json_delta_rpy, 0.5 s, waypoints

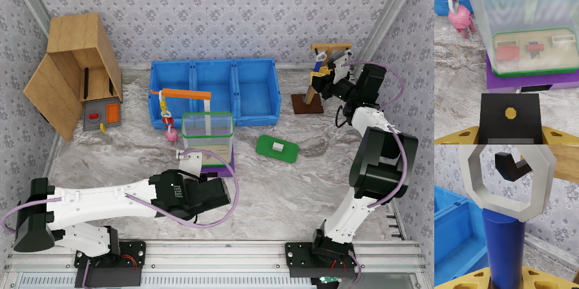R 509 -314 227, 78 59 -20, 60 -80 2, 16. L 176 66 188, 72 -1 -69, -5 -100 -4, 34. Camera -153 -5 943, 49 0 -87, 0 -100 0

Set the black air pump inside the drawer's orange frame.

{"right": {"position": {"x": 0.3, "y": 5.6, "z": 1.9}, "rotation": {"roll": 0.7, "pitch": -0.2, "yaw": 0.9}, "grip": 0.00}, "left": {"position": {"x": 3.4, "y": 40.6, "z": 78.6}, "rotation": {"roll": 0.5, "pitch": 1.3, "yaw": -0.9}, "grip": 0.29}}
